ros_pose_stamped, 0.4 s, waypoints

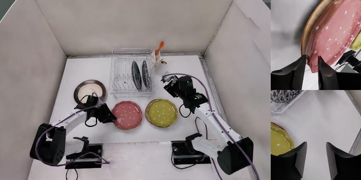R 317 -224 201, 79 24 -56, 55 -68 48, 40. L 187 143 51, 24 -57 -79, 31 -72 62, 23. Camera -163 12 968, 52 -1 -86, -3 -100 -1
right_pose: {position: {x: 0.3165, y: -0.2239, z: 0.2007}, orientation: {x: 0.792, y: 0.393, z: 0.462, w: 0.075}}
right_gripper: {position: 0.0403}
left_pose: {position: {x: 0.1870, y: 0.1432, z: 0.0510}, orientation: {x: 0.926, y: 0.191, z: 0.062, w: 0.321}}
left_gripper: {position: 0.0228}

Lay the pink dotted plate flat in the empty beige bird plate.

right_pose: {position: {x: 0.3174, y: -0.2205, z: 0.2056}, orientation: {x: 0.788, y: 0.395, z: 0.464, w: 0.085}}
left_pose: {position: {x: 0.1810, y: 0.1470, z: 0.0544}, orientation: {x: 0.928, y: 0.187, z: 0.050, w: 0.317}}
left_gripper: {position: 0.0217}
